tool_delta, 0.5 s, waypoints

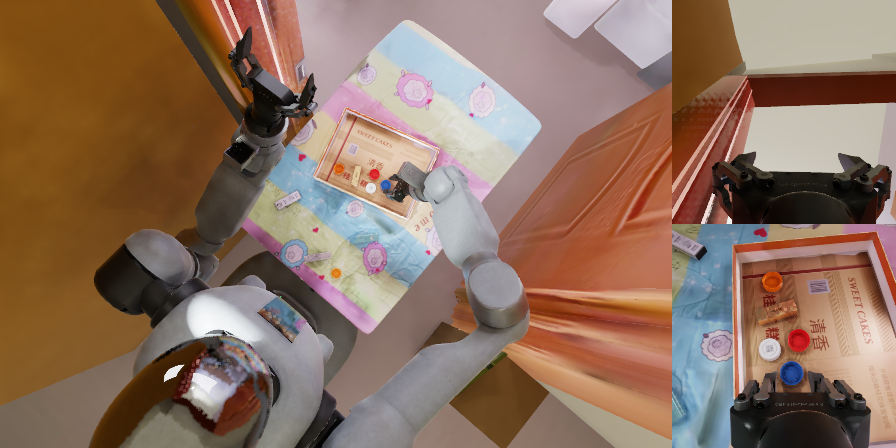R 159 1308 251, -35 91 20, 51 0 86, 39. L -71 582 293, 25 -95 18, 80 10 -59, 102. Camera 1329, 1 99 10, 100 -1 0

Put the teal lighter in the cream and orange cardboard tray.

R521461422500500500502 L500500500500500500500
